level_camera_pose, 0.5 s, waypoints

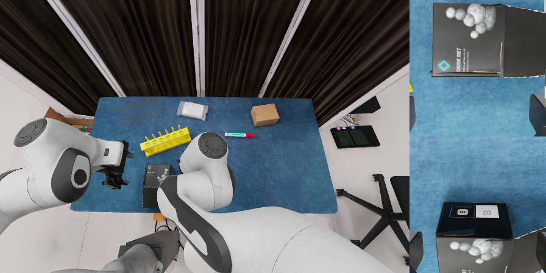R -81 700 145, -31 95 0, -1 0 -100, 85. L -268 648 149, 21 98 0, -1 0 -100, 85. Camera 876, 0 92 39, 100 0 0
R480675286469595500499500400085 L433662287521598500499500400085

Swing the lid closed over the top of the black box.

done
